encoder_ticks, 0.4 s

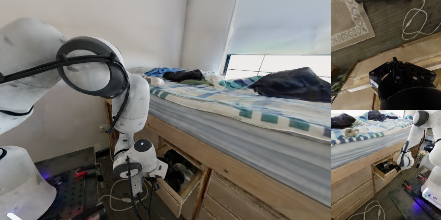R joints -21 50 9 -138 -1 199 -10, 460 -68 -526, 21 6 -98, 11 99 8, 0. Camera 253 -428 120, 52 76 -39, 84 -54 6
1808,2618,2146,476,2039,4313,1936,0

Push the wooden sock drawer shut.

1818,2682,2166,575,2048,4324,1951,0
